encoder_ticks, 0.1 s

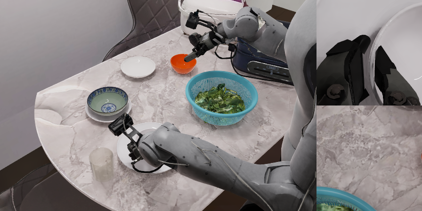R joints -89 -78 93 -126 -76 -3 64, 456 -246 194, 80 12 -59, 15 -99 0, 121. L joints 75 -84 -88 -90 65 -22 -61, 481 155 60, 50 -45 -74, -43 -87 24, 4. Camera 158 802 875, 27 -70 -66, -93 -37 0
1034,1160,3101,612,1188,2017,2779,121,2902,1087,1052,1019,2790,1796,1351,4

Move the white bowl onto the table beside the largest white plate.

1034,1160,3101,612,1188,2017,2779,121,2902,1087,1052,1019,2790,1796,1351,0
